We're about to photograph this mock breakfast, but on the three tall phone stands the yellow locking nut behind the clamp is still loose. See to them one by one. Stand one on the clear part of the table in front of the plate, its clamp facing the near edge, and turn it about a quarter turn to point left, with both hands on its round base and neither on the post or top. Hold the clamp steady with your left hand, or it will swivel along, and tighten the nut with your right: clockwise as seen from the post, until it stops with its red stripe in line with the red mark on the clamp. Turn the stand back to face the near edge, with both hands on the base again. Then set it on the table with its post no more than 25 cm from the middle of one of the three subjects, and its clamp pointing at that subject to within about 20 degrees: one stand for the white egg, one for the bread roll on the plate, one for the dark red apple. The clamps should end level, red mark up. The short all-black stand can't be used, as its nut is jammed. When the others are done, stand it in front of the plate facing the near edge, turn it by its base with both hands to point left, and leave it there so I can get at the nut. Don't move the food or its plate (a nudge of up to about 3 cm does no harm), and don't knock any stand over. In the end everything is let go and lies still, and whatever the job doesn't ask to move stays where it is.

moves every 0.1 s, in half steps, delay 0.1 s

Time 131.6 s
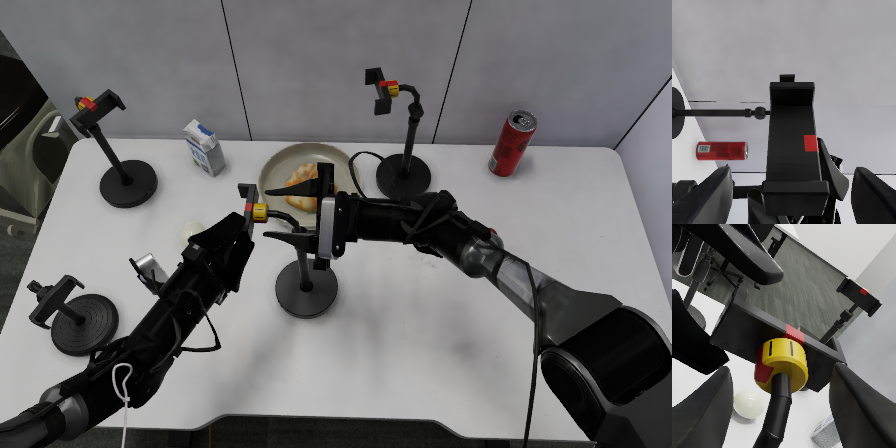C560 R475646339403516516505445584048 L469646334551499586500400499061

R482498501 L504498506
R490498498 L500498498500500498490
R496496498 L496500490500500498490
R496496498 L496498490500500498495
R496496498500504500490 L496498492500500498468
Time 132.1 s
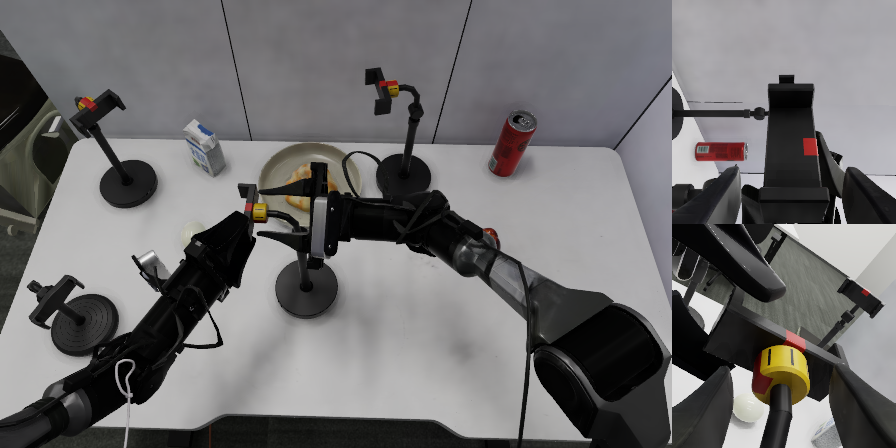C560 R474647340403516516505445584048 L470646335551499586500400499051

R496496498500504500490 L496500492500500498469
R496498498500502500494 L496500494498500498483
R498496496 L496500494498500500490
R500496496 L496500494498500498490
R500498496 L498500494500500498490
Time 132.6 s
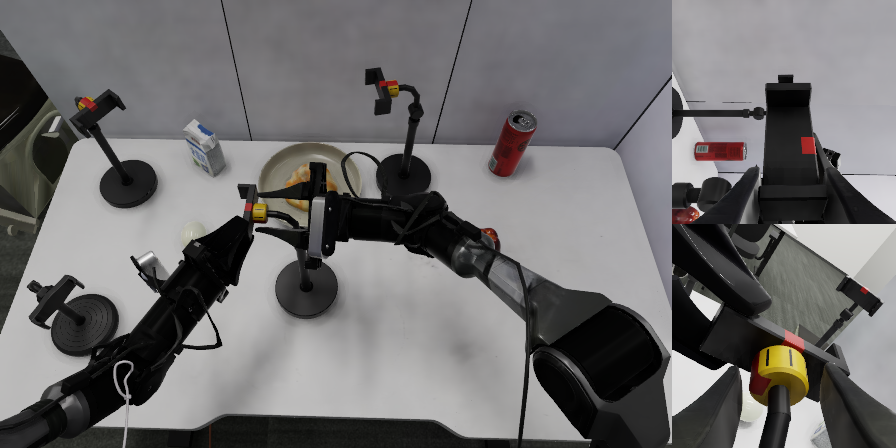C560 R473647340403516517506446584038 L469646334551499586499400499030

R500498498500500500483 L498502496
R502498498500500500483
R502498502500500500491
R502498500502500500493
R502498500502500500493
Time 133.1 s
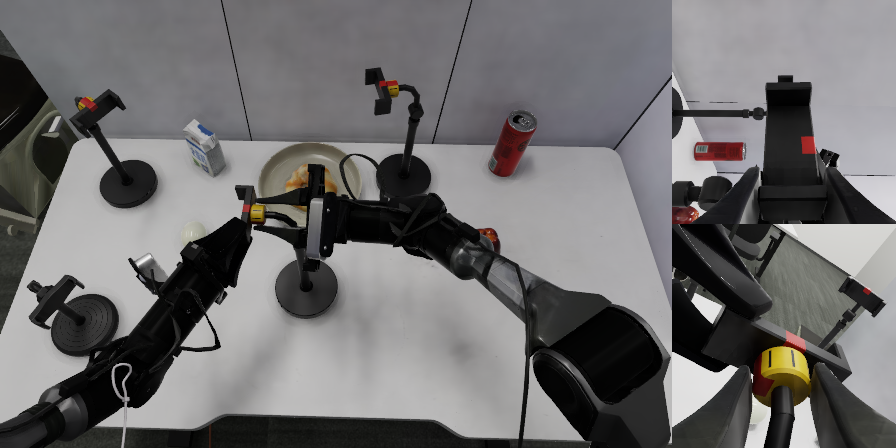C560 R472647339403516517506447584028 L469646334551498586499400499030

R502498500502500500493
R502498500460500504490
R502498500418498506490
R502498500382498510504
R502498500368496510500
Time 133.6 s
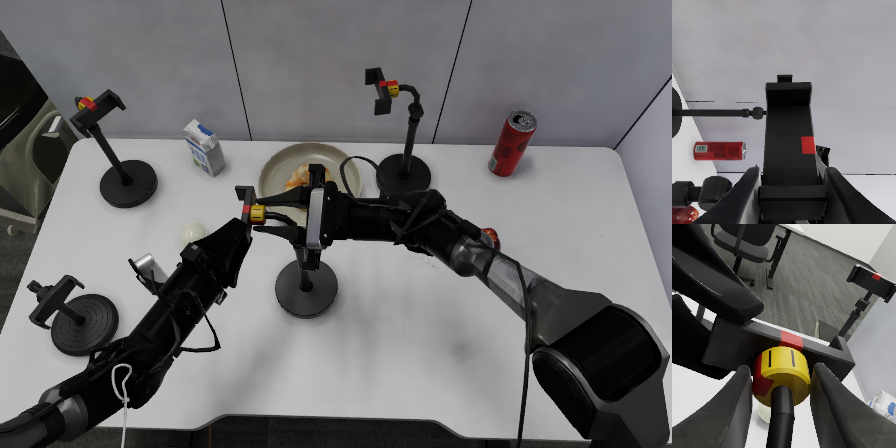C560 R472647339403518513507468595028 L469646334551498586499400498030

R502498500366496510490
R502496502364498511490
R502496502404498509514
R502496504442500505511
R502498506518500501506
